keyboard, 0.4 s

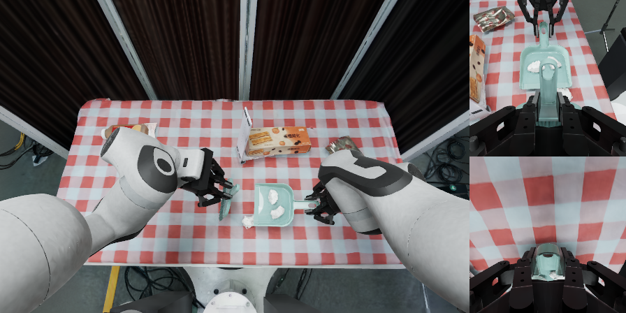R 229 808 181, -42 91 4, -8 1 -100, 31. L -26 706 199, 67 74 -9, -12 -1 -99, 20. Camera 886, 0 92 39, 100 0 0

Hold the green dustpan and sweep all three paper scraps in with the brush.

R> d17 f2 s6 q2 l1 x31 L> d11 s16 q3 l1 x20
